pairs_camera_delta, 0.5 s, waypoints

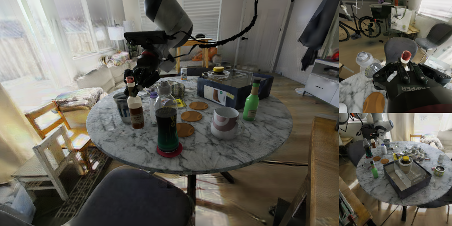R -120 -65 469, -34 83 -45, -90 -16 40, 25. Camera 352, -5 -88 -47

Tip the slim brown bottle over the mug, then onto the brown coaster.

position x=+35 y=-20 z=+19 rotation rx=-0.2 ry=+5.4 rz=-7.7 grip=-24
